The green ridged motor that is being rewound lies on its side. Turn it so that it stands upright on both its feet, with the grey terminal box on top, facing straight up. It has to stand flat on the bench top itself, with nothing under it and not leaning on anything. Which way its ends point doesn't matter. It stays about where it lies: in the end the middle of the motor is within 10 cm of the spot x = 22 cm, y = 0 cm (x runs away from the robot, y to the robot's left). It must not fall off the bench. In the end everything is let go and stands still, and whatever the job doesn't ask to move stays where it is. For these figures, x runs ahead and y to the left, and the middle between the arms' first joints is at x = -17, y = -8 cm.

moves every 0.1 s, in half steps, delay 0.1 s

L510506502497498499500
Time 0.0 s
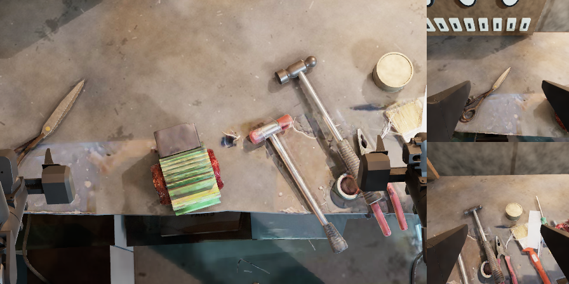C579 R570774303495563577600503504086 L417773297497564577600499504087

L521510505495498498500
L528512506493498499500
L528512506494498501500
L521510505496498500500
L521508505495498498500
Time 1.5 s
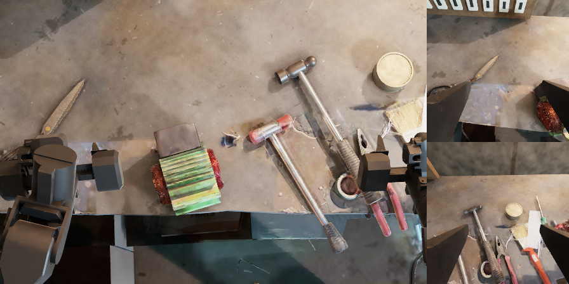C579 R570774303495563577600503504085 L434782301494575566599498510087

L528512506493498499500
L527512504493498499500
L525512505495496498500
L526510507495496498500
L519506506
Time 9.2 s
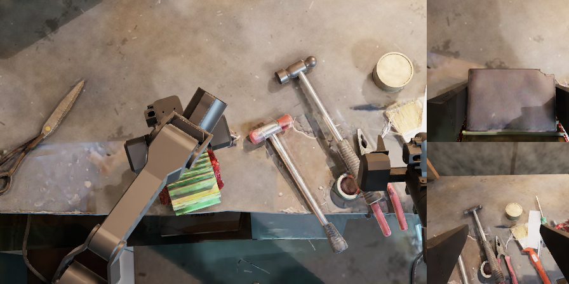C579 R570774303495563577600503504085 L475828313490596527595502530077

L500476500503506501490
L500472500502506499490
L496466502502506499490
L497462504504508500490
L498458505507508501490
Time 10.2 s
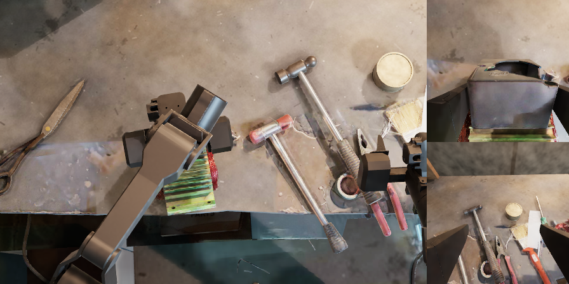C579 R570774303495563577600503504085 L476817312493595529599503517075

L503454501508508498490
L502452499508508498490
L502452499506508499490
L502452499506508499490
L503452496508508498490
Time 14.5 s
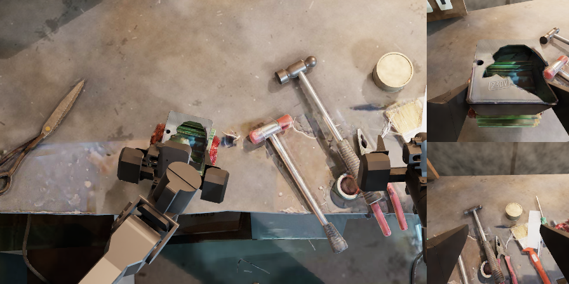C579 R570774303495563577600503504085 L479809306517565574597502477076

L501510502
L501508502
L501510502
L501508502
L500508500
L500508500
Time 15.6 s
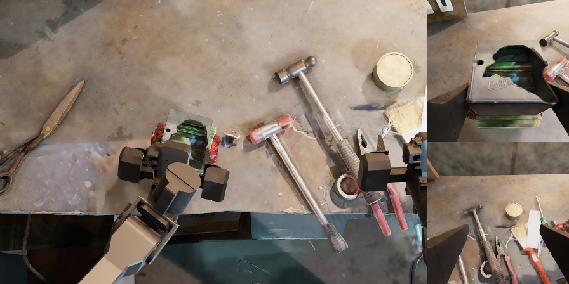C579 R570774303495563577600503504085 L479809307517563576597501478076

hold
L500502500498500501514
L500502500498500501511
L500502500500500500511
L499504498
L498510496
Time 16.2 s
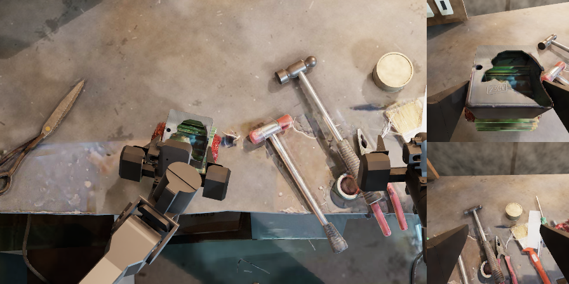C579 R570774303495563577600503504085 L480808308518562576597500478086

L498506496
hold
hold
L500488500
L500476500
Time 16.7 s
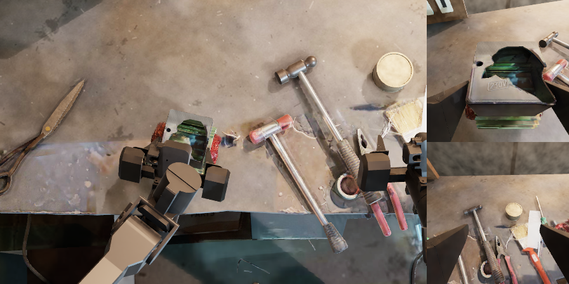C579 R570774303495563577600503504085 L480809307517563576597501478085

L499474498
L498474496
L497472495
L498470492
L498470492
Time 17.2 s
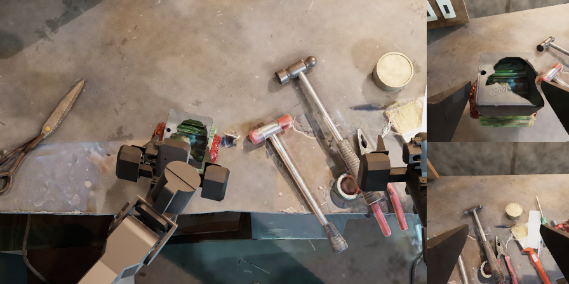C579 R570774303495563577600503504085 L479802306517563576597501478085

L496468493
L498478496
L498482492
L498478488
L496474484
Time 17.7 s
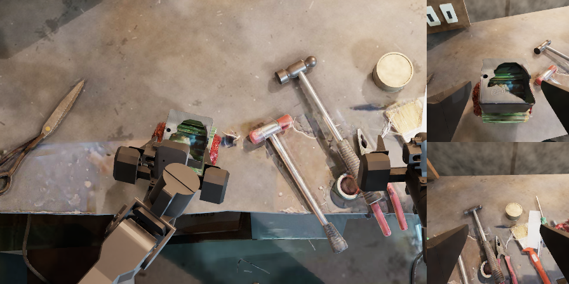C579 R570774303495563577600503504085 L479796305517563576597501477085

L496474484
L496474484
L497482490
L498492496
hold
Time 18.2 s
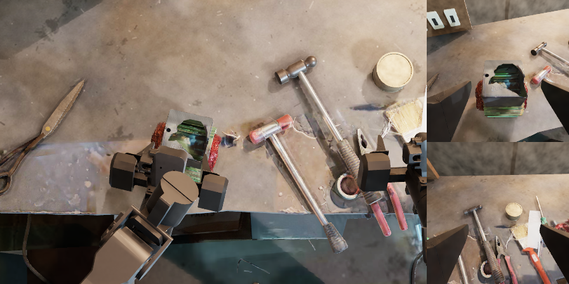C579 R570774303495563577600503504085 L479791301517563576597501477085

hold
hold
hold
hold
hold
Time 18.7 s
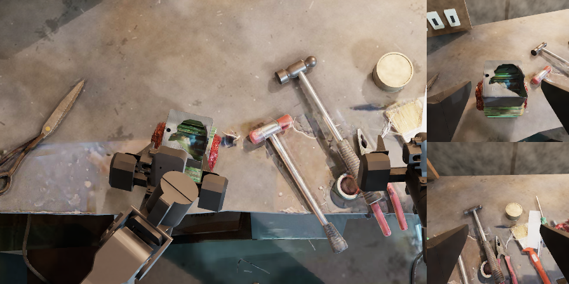C579 R570774303495563577600503504085 L478791301517563576597501477085

hold
hold
hold
hold
hold
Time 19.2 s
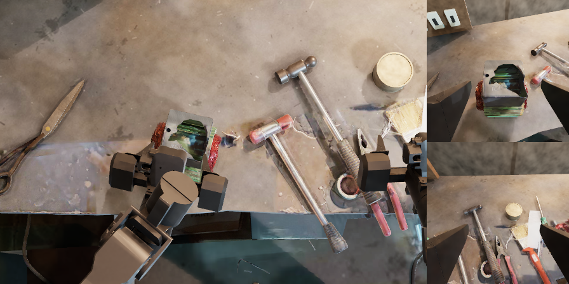C579 R570774303495563577600503504085 L478791301517563576597501477085

hold
hold
hold
hold
hold
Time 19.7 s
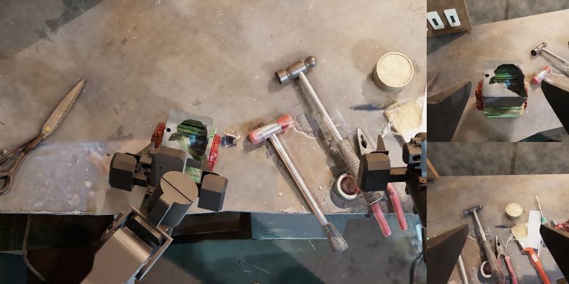C579 R570774303495563577600503504085 L478791301517563576597501477085

done
